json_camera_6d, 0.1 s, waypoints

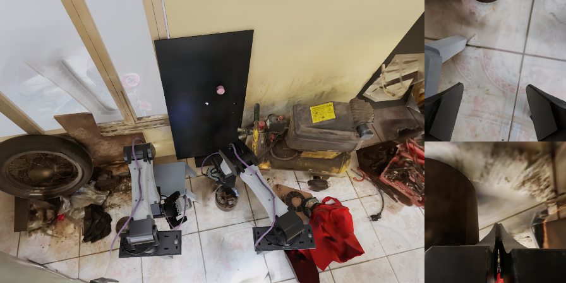R 109 227 1405, 6 34 94, 29 -91 31, 0. L -150 334 1221, 65 15 75, 33 83 -44, 87. Camera 1413, 1 -46 -89
{"right": {"position": [0.109, 0.227, 1.405], "rotation": [-0.954, -0.260, 0.151, 0.295, -0.905, 0.306], "gripper": 0.000}, "left": {"position": [-0.150, 0.334, 1.221], "rotation": [0.691, -0.530, -0.491, 0.325, 0.835, -0.444], "gripper": 0.087}}

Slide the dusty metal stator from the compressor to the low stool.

{"right": {"position": [0.099, 0.286, 1.379], "rotation": [-0.953, -0.256, 0.161, 0.300, -0.865, 0.403], "gripper": 0.000}, "left": {"position": [-0.150, 0.333, 1.221], "rotation": [0.696, -0.531, -0.484, 0.326, 0.834, -0.445], "gripper": 0.087}}
